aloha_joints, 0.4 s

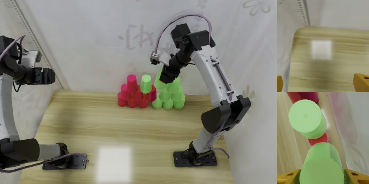R joints 17 97 111 -89 -20 -52, 304 -156 279, 14 41 -90, 95 -31 1, 44. L joints 13 76 98 -84 7 11, 271 355 310, 49 0 -87, 2 -100 1, 74. Camera -155 -40 860, 54 -1 -84, -2 -100 0
[0.234, 1.327, 1.710, -1.463, 0.119, 0.189, 0.79, 0.293, 1.686, 1.944, -1.552, -0.353, -0.903, 0.47]

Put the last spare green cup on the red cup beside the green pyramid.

[0.234, 1.327, 1.710, -1.463, 0.119, 0.189, 0.80, 0.291, 1.653, 1.819, -1.470, -0.362, -0.911, 0.45]
